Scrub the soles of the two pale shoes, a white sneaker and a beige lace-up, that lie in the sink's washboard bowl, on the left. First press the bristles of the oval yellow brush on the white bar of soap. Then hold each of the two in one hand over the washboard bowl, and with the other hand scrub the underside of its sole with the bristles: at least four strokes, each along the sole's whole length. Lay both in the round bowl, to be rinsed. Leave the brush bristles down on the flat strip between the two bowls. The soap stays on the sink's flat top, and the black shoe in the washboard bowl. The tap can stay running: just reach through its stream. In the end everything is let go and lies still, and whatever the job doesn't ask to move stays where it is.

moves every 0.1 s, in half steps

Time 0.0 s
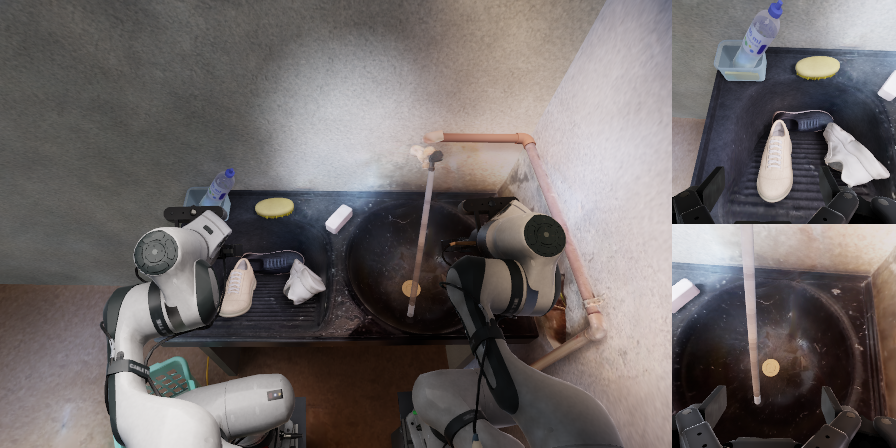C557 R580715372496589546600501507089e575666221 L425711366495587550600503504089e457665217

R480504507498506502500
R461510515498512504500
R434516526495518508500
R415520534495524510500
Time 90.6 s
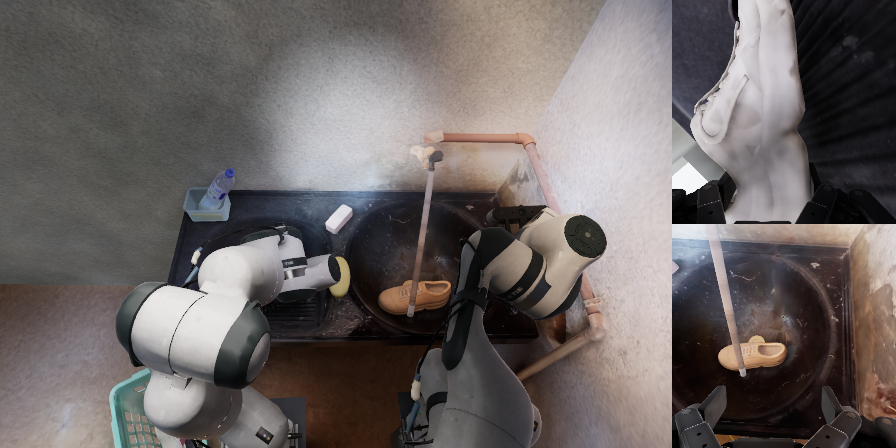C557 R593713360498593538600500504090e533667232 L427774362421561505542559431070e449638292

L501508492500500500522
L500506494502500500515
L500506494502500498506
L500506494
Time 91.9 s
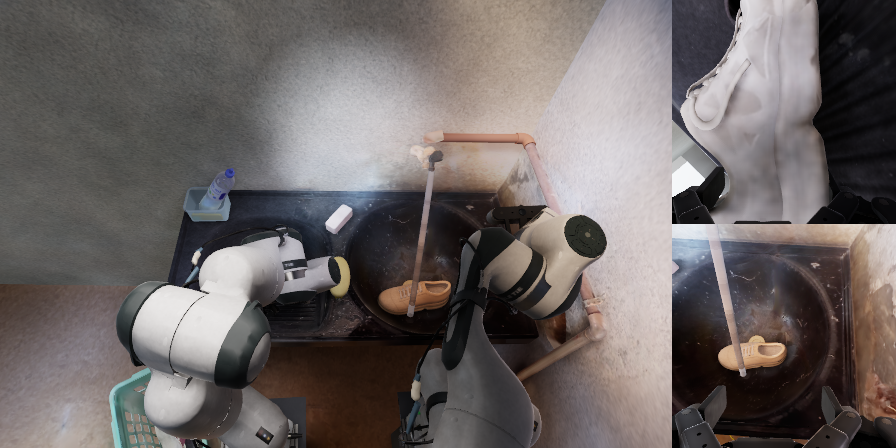C557 R593713360498593538600500504090e533667232 L427775361421561504542559431089e449638292

L532482496496494494500
R480506503496500500500 L538476497496494494500
R462512505 L540472499494494494500
R435522510492500499500 L542464499492494493500
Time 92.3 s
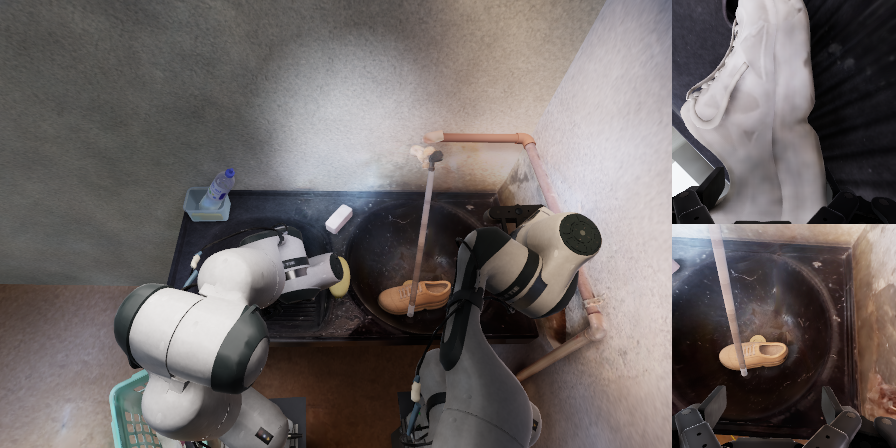C557 R591714360499593536600500504090e534667232 L431774359424565502548558434089e449637290

R417530512490502501500 L544456497490492493500
R409532514490502501500 L542450497490492493500
R407532514490502503500 L536436500489488491500
R405532512490502503500 L530424502487486487500
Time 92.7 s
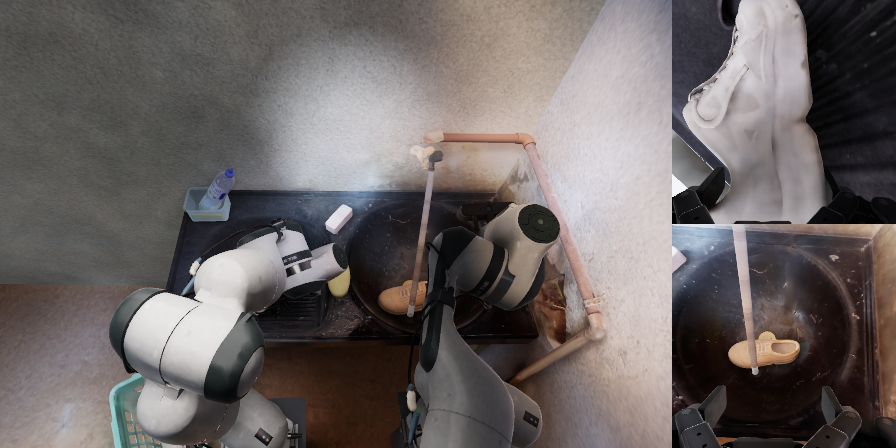C557 R579718363500595532600498504090e535668230 L436770358427569495554553435089e447637288

R403534511488502503500 L526414506487482485500
R425526507490502503500 L520426505489486487500
R423528507490502505500 L514424507489484485500
R419530511488502505500 L510422503487482483500
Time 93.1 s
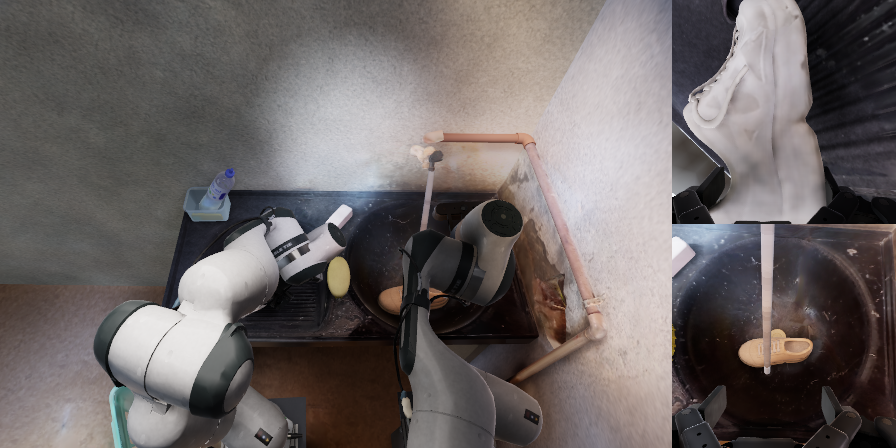C557 R569721364502596529600497503090e535669230 L439763359432573488562548438089e444637284

R407534514485502507500 L510416503483480481500
R423526513488500505500 L508428505487484483500
R419524517488500505500 L508426507487484483500
R412522520487500507500 L510424505485482481500
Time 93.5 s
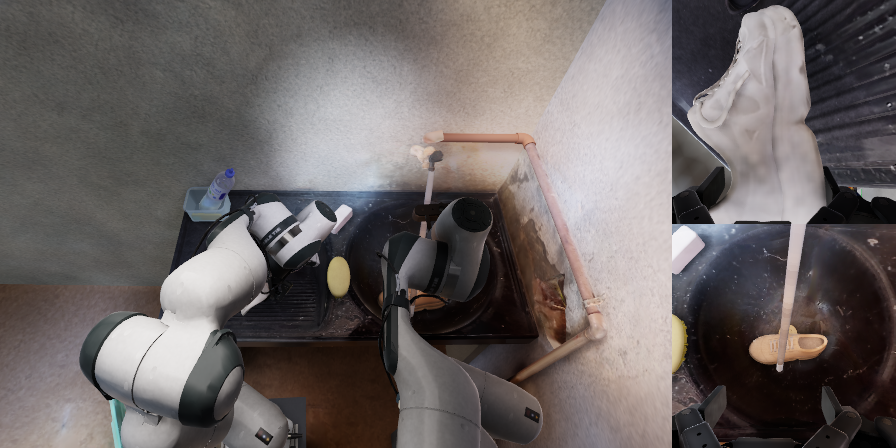C557 R558726365502597525600497502090e535667230 L439754358441578478573539444089e441637280

R400526523485502507500 L512418505483480479500
R418520521487502507500 L510430507487486483500
R416522522488500505500 L501442508487484481500
R412524524487500507500 L495454508485482481500
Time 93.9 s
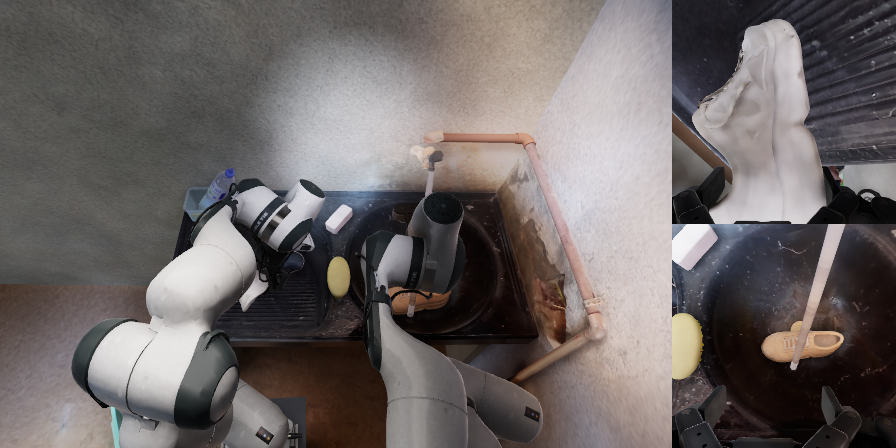C557 R548729367503598521600497502090e535665233 L440747359449581471580532449089e439637279

R400530525485502507500 L491458507483480479500
R416524524487502507500 L491464509485486483500
R414526526487500507500 L485480515485484481460
R410528528487500507500 L477496516485482481460
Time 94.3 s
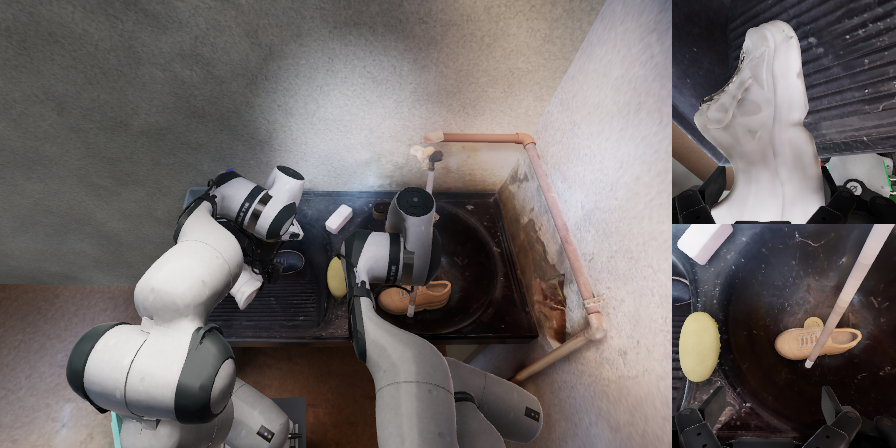C557 R536734369503599516600497502090e535661238 L437744359461584462588521457082e438637279

R400532529487502507500 L469508520483480479460
R420526527487502507500 L475506520485484483463
R418528527487502507500e499456570 L474510526485486483463
R416532528487502507500 L474514532487484481463
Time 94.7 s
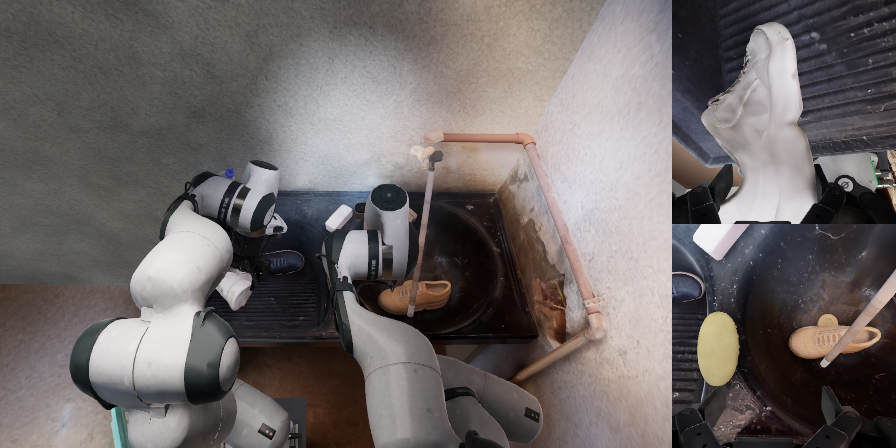C557 R526738370503599512600497501090e535657243 L432747359473585454593511466077e439637283

R404538530485502507500 L470520534487482479490
R420530527487502507500 L474516534489486483490
R420534527487502507500 L476512532491490485490
R424534527487504509500 L484508533493492487490
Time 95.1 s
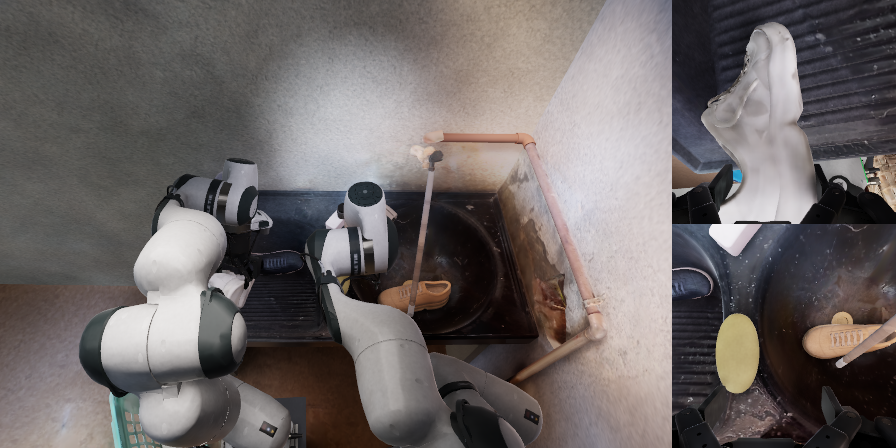C557 R516743372504600508600496501090e535653251 L427750360483584449597503474077e440637289

R424536525487504509500 L488506531493494487490
R428532521487502509500 L488504529495494490490
R439524518489502509500 L490502527495496492490
R447518516489502509500 L496498526496498494490
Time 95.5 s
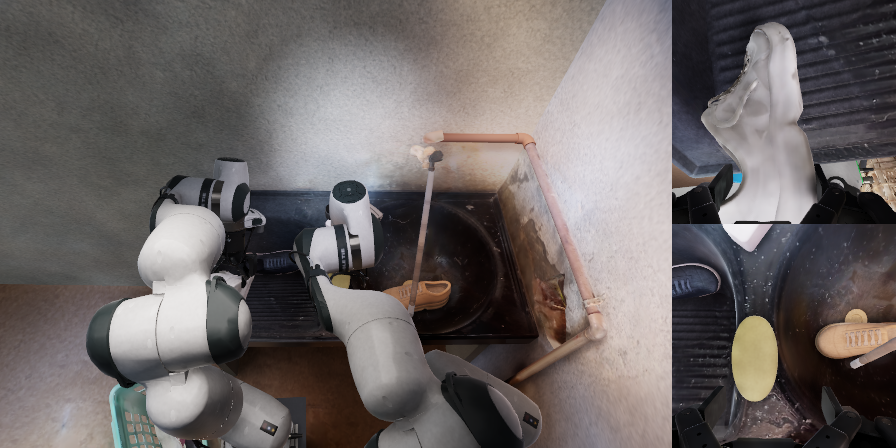C557 R508748374503600504600497501090e534650258 L425752361488584446598500478077e441638293

R453516517491502507500 L500494524498500494490
R459514515493502508500 L503492522498502494490
R463512514494502506500 L503492522498502494490
R465510512494502506500 L503492520
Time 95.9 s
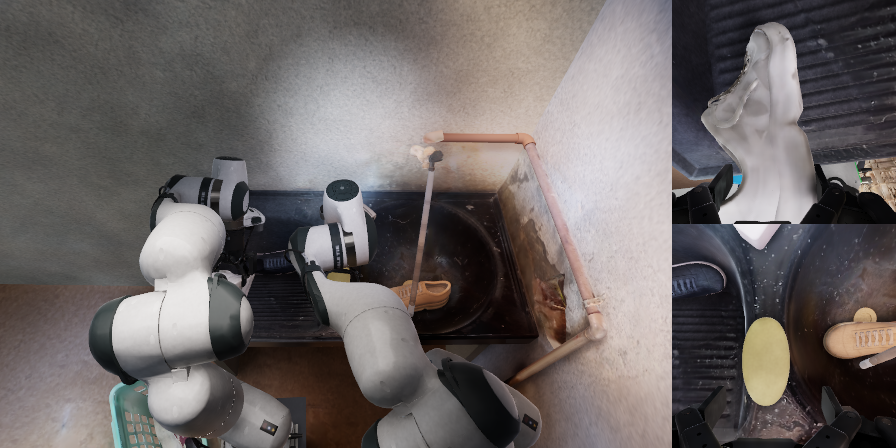C557 R504750375503600503600497500090e533649262 L425752362490584446598498478077e442638294

R467510512494502506500e505484542 L501492516
R469510514494502506500 L499494510
R473508512494500506500 L500496502
R479504513494500504500 L500496496
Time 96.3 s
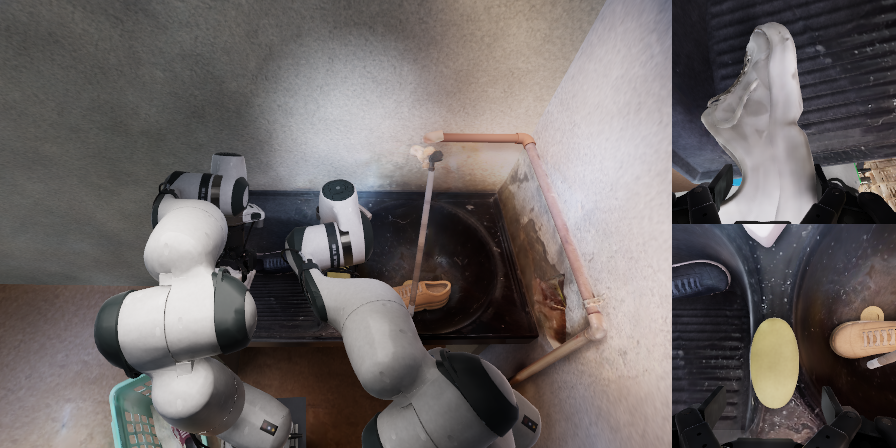C557 R502752375502600501600498500090e533648264 L425752365490584446597497477077e442639296

R485502511 L500496494
R487500511 L500496494
R489498509 L500498496
R489498509
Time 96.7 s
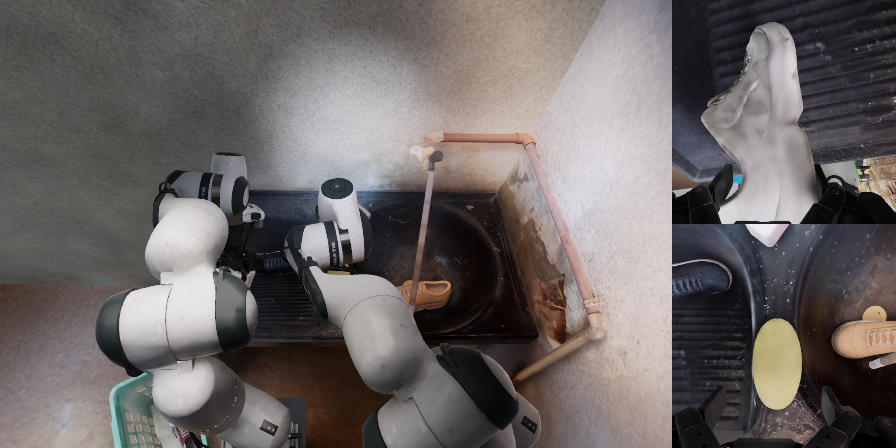C557 R501752376501600500600499500090e534648266 L425752364490583445597497478077e443639297

R491498507
R494498504
hold
hold
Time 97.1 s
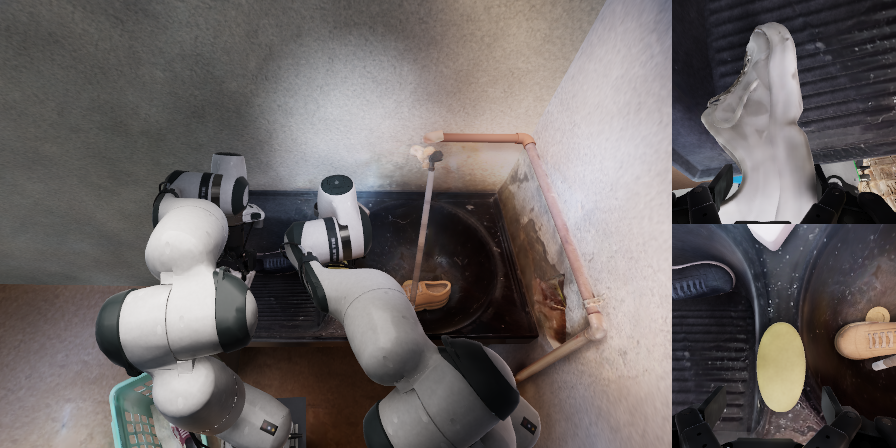C557 R500751377500600500600500500090e534647268 L425752364490583445597497478077e443639297

hold
R502500496
R502500496
R502500496
R502500498
R504500498
R504500498
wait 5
R498492500500504506500 L502494498
R494486500495508512500 L506488502502496498490
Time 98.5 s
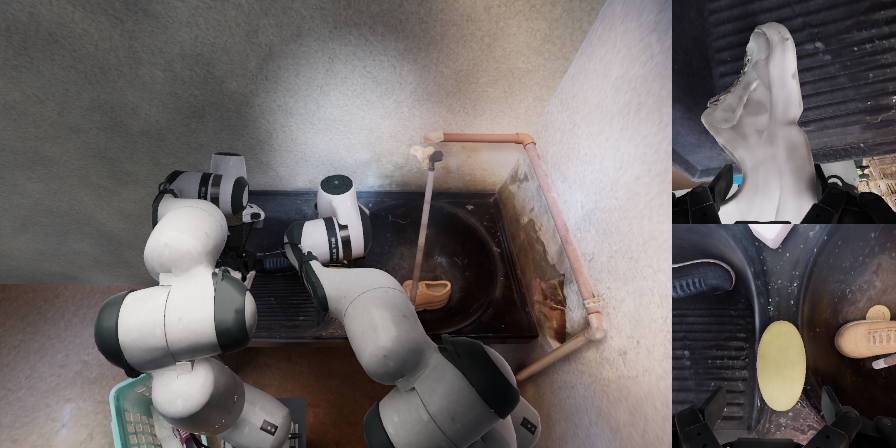C557 R500752377500600499600500499090e534647269 L425751364491583445597496478077e442639296

R486474499488514523500 L508480505502494498490
R474462498484518533500 L510474507504492496490
R464452500479522543500 L511466511504490496490
R456448497477524551500 L513458515504486496490
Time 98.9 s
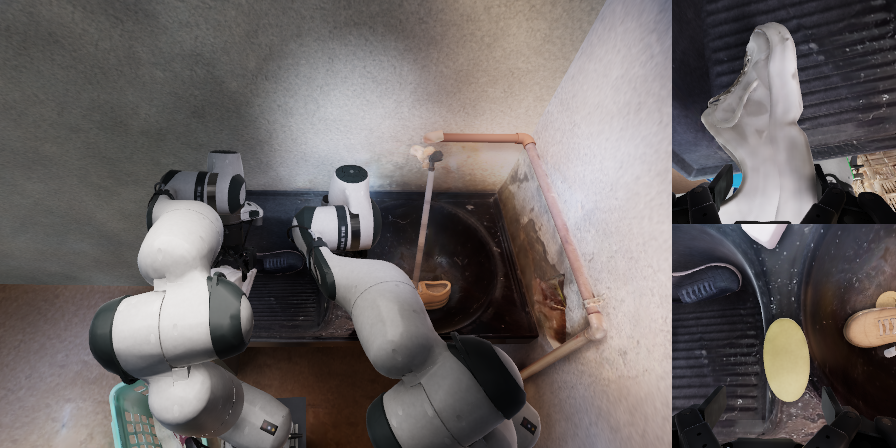C557 R500748377492599495599508491090e536646269 L426749364493584446598494479077e441638294

R450448497474524554500 L517446519506482496490
R448450494474524554500 L520436523506480494490
R444454496474524554500 L522428528509478493490
R442456496474524554500 L524422528509476493490
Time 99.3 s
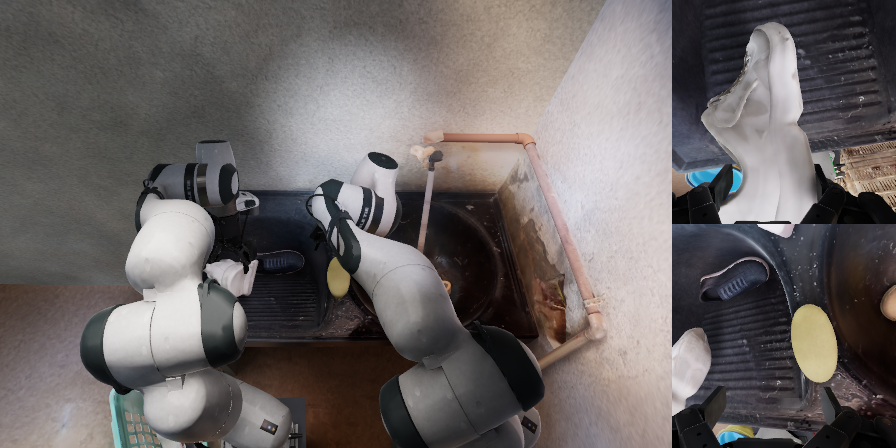C557 R494739377465593486592531474090e541643274 L429740366502586449599490487077e440638290

R440460496472524554500 L526420530509474493490
R440462498472524552500 L526420530509474493490
R440466498472526552500 L526422530509474493490
R442468498472526552500 L526424530509474493490
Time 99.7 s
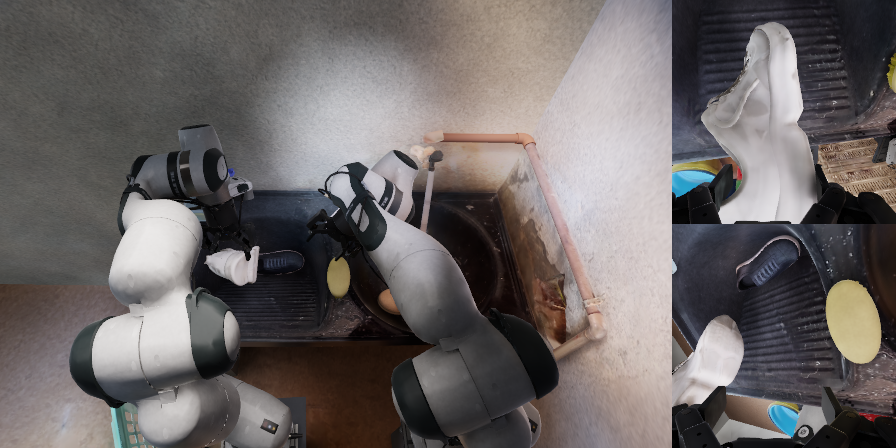C557 R487733377443580481578547460090e546641278 L433729368513588455599484497077e438637286

R442472498473528550500 L524430530506476494490
R444476498473528550500 L522436528506476494490
R444480498473530550500 L520446527504480496490
R446482498471530548500 L518454525504482496490
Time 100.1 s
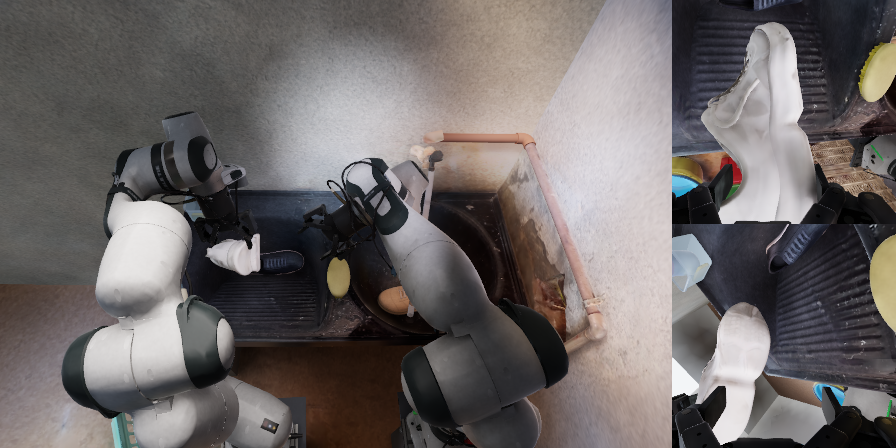C557 R478728377423562482560558445090e549639281 L436720371521589460598480505077e436637283

R448484498471528548500 L514462523502484498490
R448484500473528548500 L515466521502486498490
R450484501473528548500 L513472521502486500490
R456488501475526544500 L511476519500488500490
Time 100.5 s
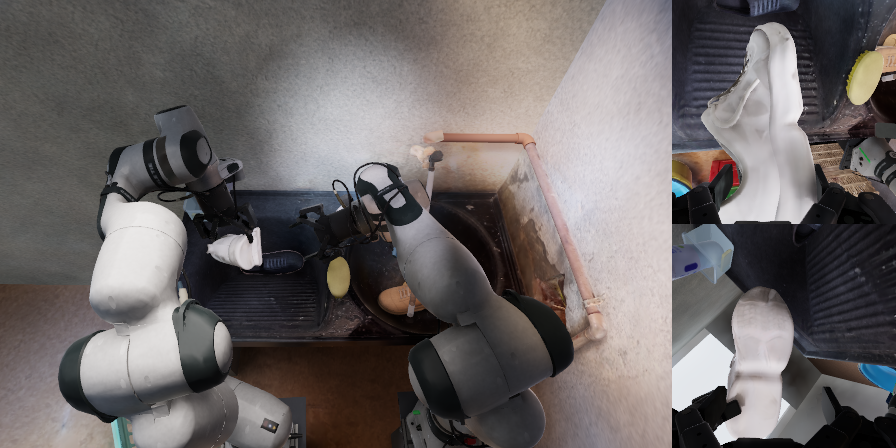C557 R471724378411543485541561432090e551639283 L437716372524589462597478509077e436637282

R468496502480522535500 L509482517500490500490
R476500502482520531500 L507488517500492502490
R480500503484518527500 L505492516498492502490
R484502503486516523500 L505494516498494502490
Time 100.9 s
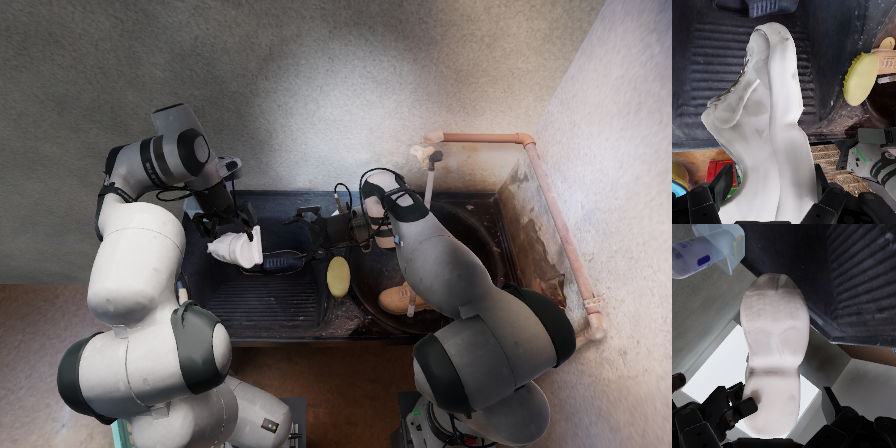C557 R465722378405528490526560424090e553638286 L438715372525589463597477510077e436637282

R486504503489516521500 L505494516498494502490
R490508501491512517500 L505494516498494502490
R490510501489512517500e521498521 L503496514498494502490
R490510501489514517500 L503498512
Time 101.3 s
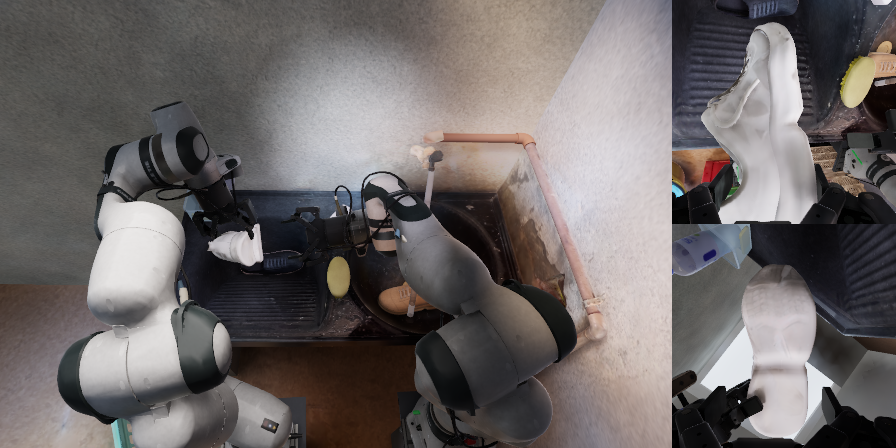C557 R462720378402519493517559421090e554638287 L438714373526589464596477513077e436637282

R490510501489514517500 L501502510
R496514502491512511500 L499504508
R502518502493508508500 L500504504
R506518502494508506500
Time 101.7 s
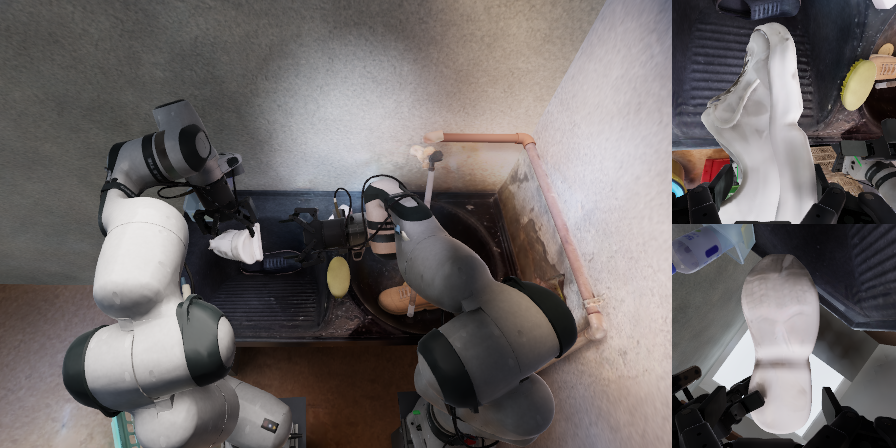C557 R461719378401515495512557419090e555638288 L438714374526589463597478514077e437637284

R508518503496508504500
R508518503496506504500
R506518500496506504500
R506516500496506504500
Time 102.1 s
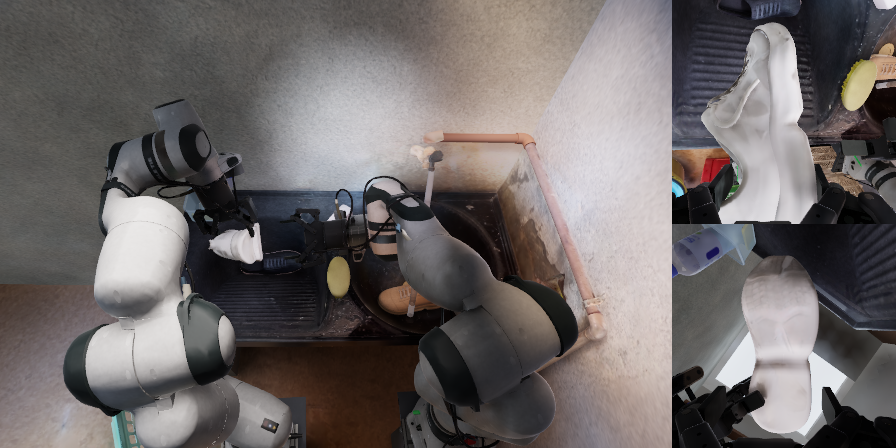C557 R461720378401514496511557418090e555638289 L438714374526589463597478514077e437637284

R504514502
R502508502
R500504504
R498500504
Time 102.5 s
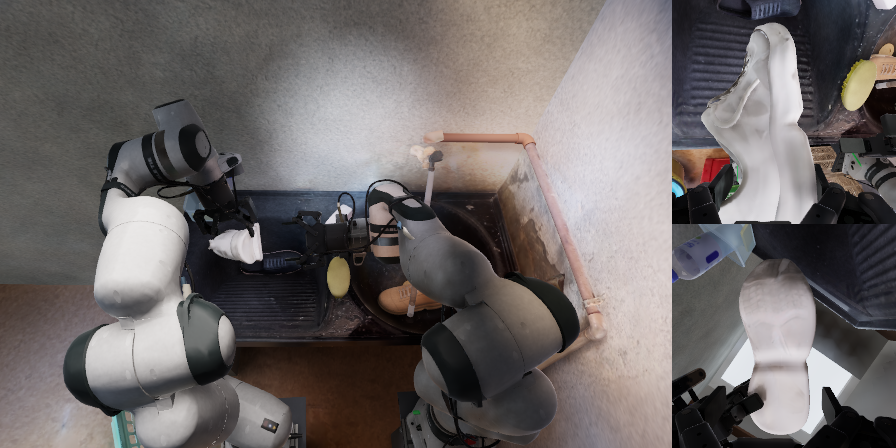C557 R462721378401512498508555417090e556638290 L438714374526589463597478514077e437637284

hold
hold
hold
hold
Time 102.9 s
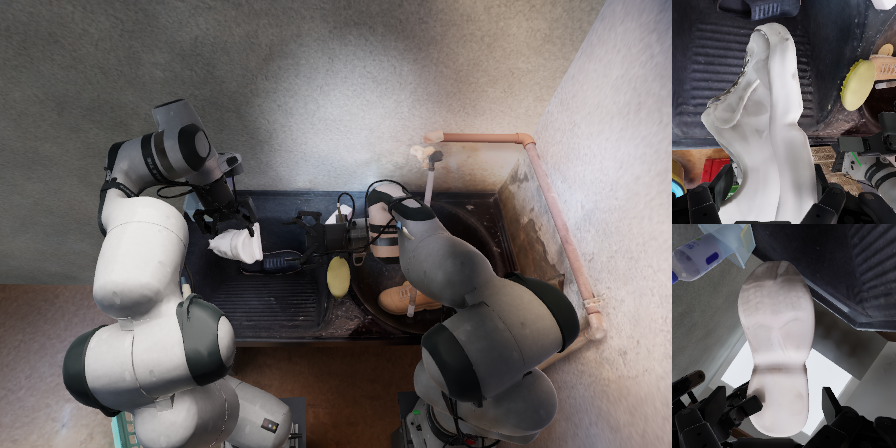C557 R462722378401512498508555417090e556638290 L438714374526589463597478514077e437637284

hold
hold
hold
hold
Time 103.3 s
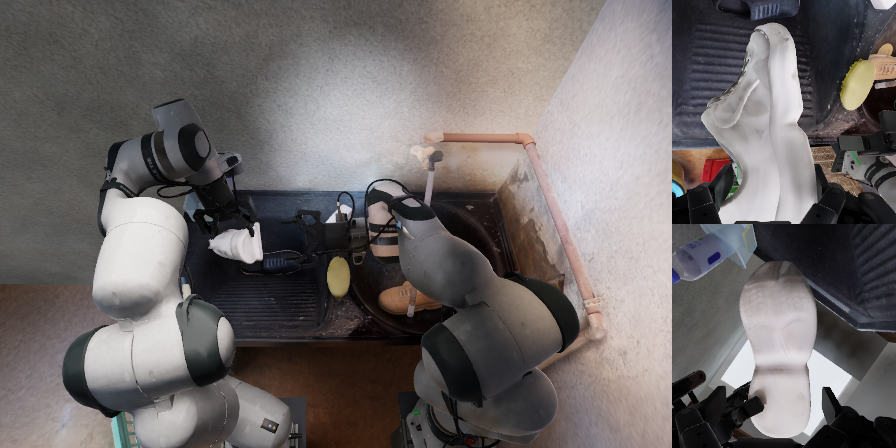C557 R461721378401512498508556417090e556638290 L438714374526589463597478514077e437637284

hold
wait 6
R482506495500502502500
R466512492500504506500
R449516491499504508500
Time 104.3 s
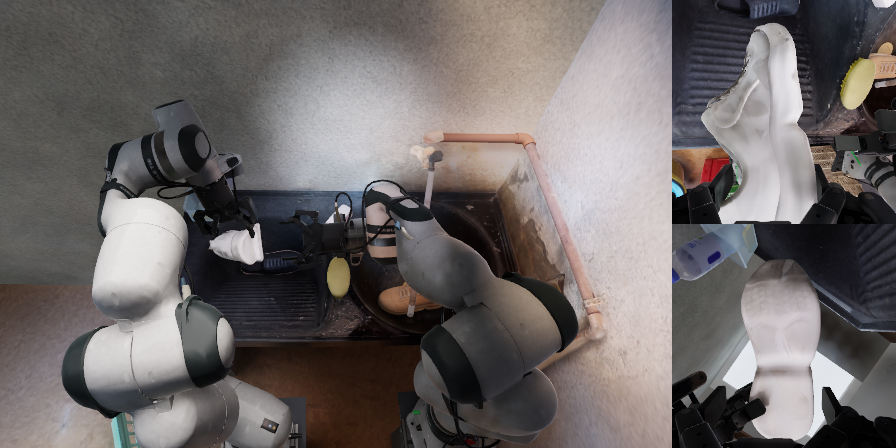C557 R460721378401512499507556417090e556638290 L439714374526589463596478514077e436637284

R439520490499504510500
R442518494499502508500
R448512502499502508500
R455506511500502506500
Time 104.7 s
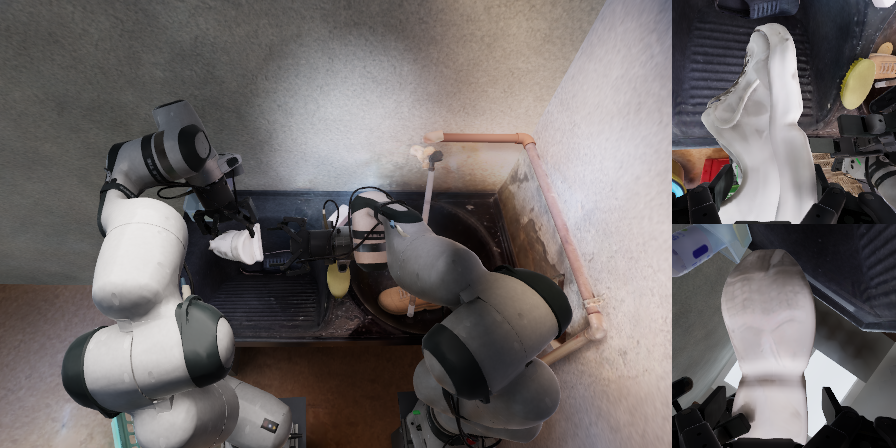C557 R452724375401511500506555417090e556638292 L438714374526589463596478514077e436637284

R459504513500502506500
R461502513502500506500
R461502511502500506500
R461504511502500506500
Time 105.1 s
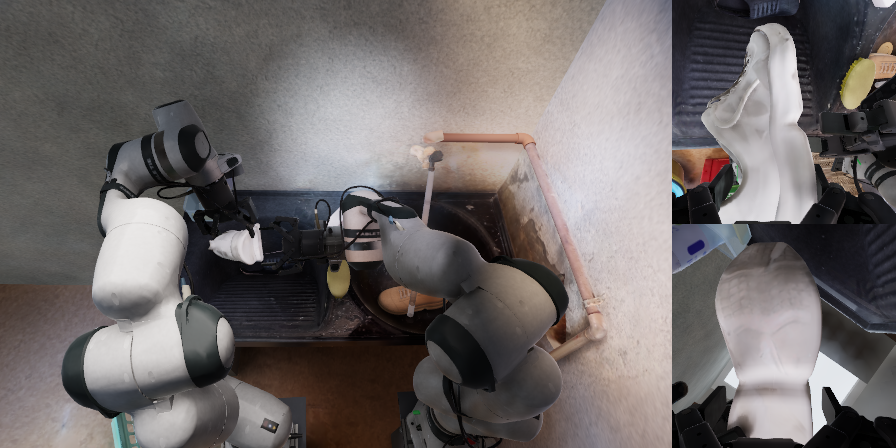C557 R446724376401511501505556417090e557639297 L438714374526589463596478514077e436637284

R461504509500500506500
R469504510500500506500
R473502510500502506500
R475502510502502506500
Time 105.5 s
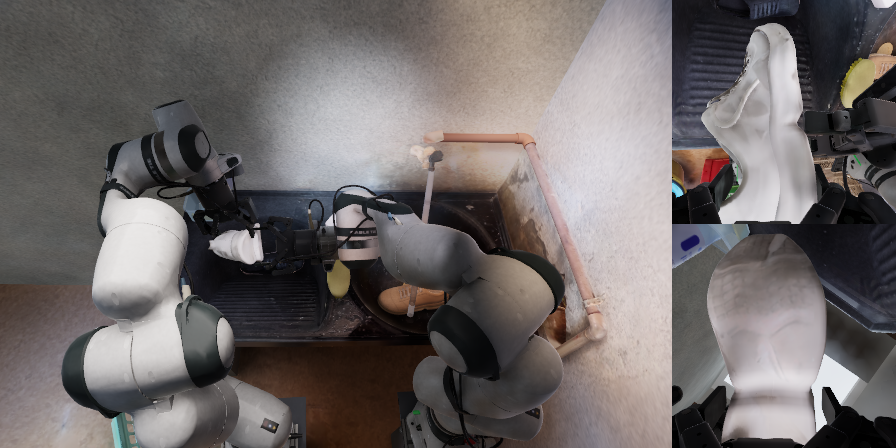C557 R442724376401510500505555417090e558639300 L438714374526589463596478514077e436637284

R477504508
R475504508
R475504508
R475504508
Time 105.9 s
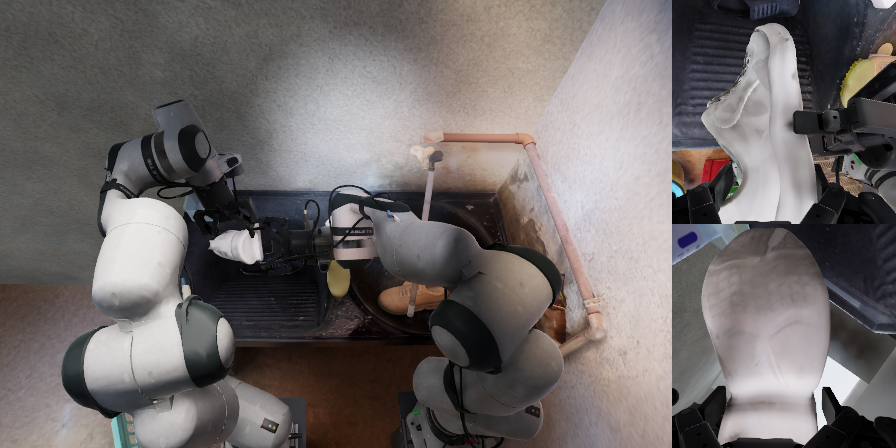C557 R439724376401510501505556417090e559640303 L438714374526589463596478514077e436637284

R481504509
R487502509
R491502509
R493502510
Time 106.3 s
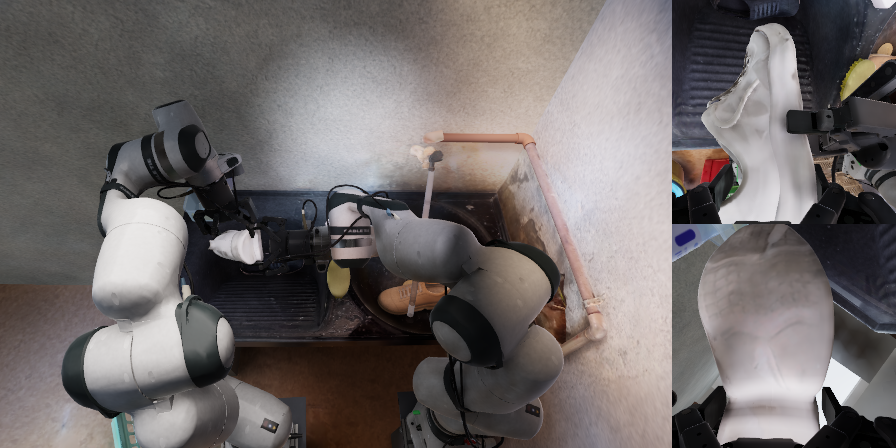C557 R438724376400510501505556417090e559640304 L438714374526589463596478514077e436637284

R495502508500500504460
R495504508500500504460
R496504506500500504460
R498502506500500504460
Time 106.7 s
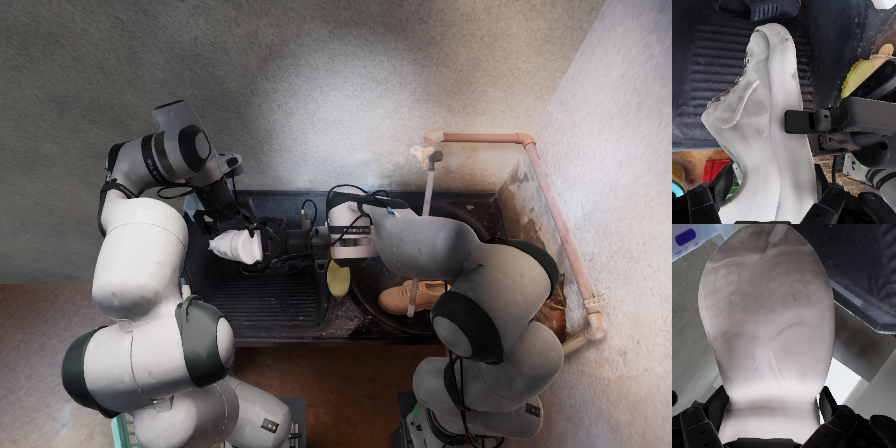C557 R437725377400509501504556417086e560640306 L438714374525589463597478513077e436637284

R498502504500500502460
L502496498
L504496496
L504496496
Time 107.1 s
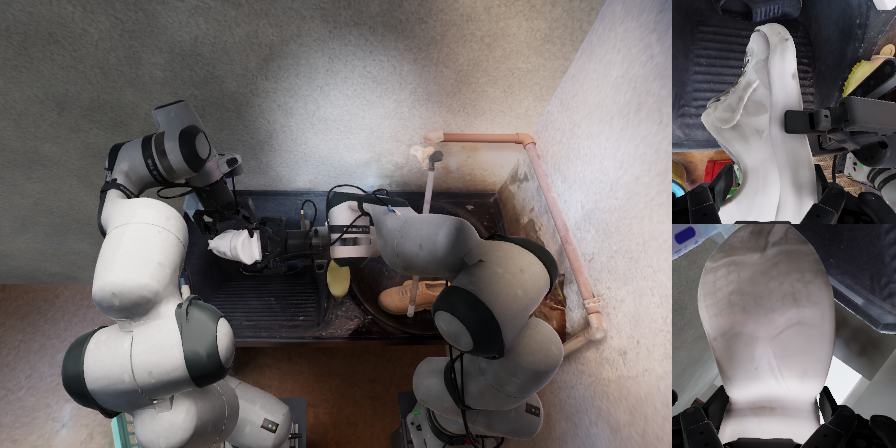C557 R437725377400508501504556417086e560641308 L438715374525590463597478513077e436637284

L506496496
L506496496
L506496496
L506496496
L506496496
L506496496
L506496496
L506496496
L506496496
L506496496
L506496496
L506496496
L506496496
L506496496
L506496496498500500514
L506496496498500500512
L504496496498500500512
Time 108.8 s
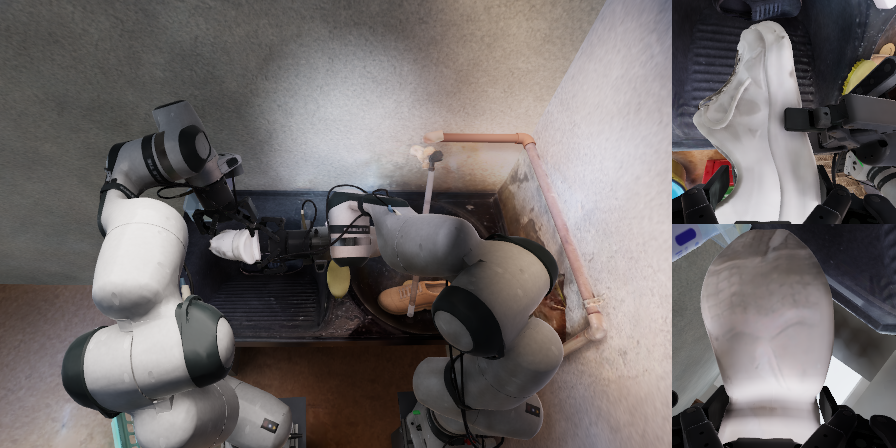C557 R437725377400508501504556417086e560641308 L438714374525589463597478513082e436637284

L504496498500500500507
R500494498 L496502504
R498492498 L489506507
R498492498 L487508507
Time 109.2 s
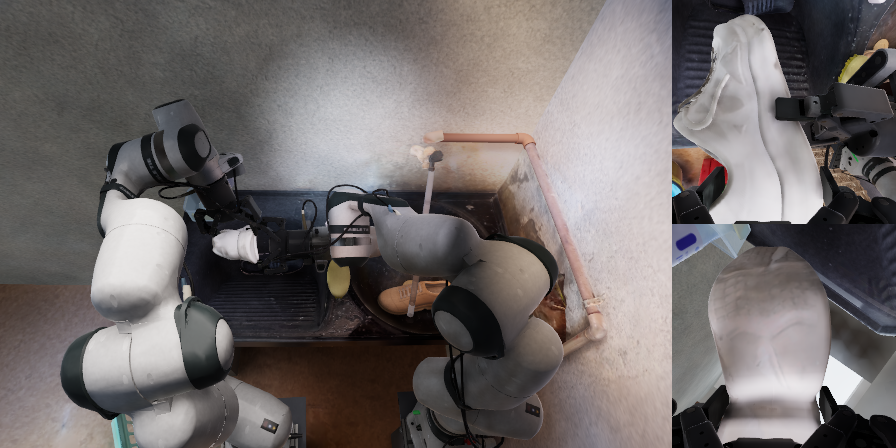C557 R437726377400509501504555417086e560641308 L440713373527589462596476513089e436637283

R498492498 L487508507
R498492498 L487508507
R498492498 L487508507
R498492498 L487508507
R500494496 L485500517
